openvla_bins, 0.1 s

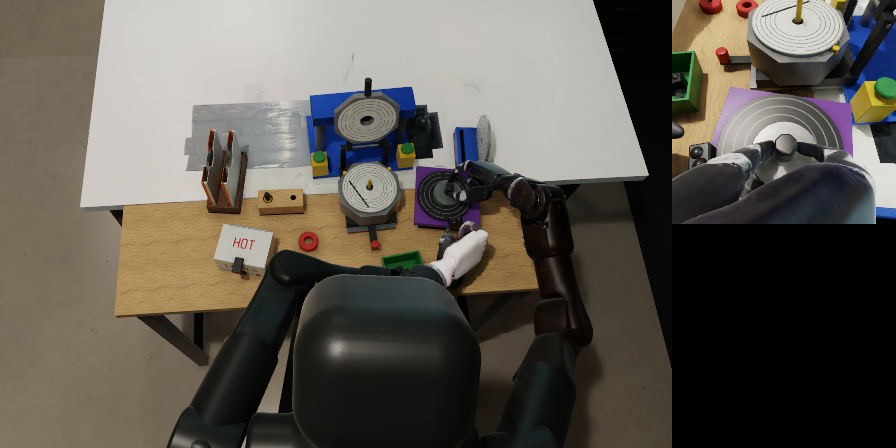R 243 -73 1224, -71 30 64, -6 -93 37, 17, tips -19 88 180, -20 125 190, -27 87 128, -44 92 126, -64 97 121. L 260 16 1190, -5 -60 80, 100 -5 3, 43, tips -2 96 165, -4 161 169, 13 111 115, 30 104 112, 46 110 111. Camera 1180, 1 -40 -92

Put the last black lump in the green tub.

128 128 128 128 128 128 0 128 128 128 128 128 128 128 128 128 128 128 128 128 128 128 127 125 133 128 128 130 138 128 128 128 128 128 128 128 128 128 128 128 128 128 128 128
